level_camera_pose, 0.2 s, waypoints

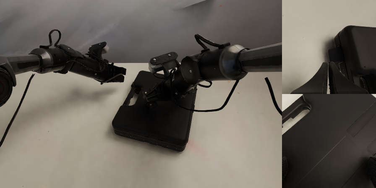R 59 419 441, -25 83 49, 89 0 45, 100. L -81 434 551, 60 67 44, 79 -41 -45, 0. Camera 492, -1 68 73, 100 2 0
R515605360475583549589500545100 L480609388560567544579459455000

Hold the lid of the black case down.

R515609361475583550590500545100 L482613389561567542578458453000
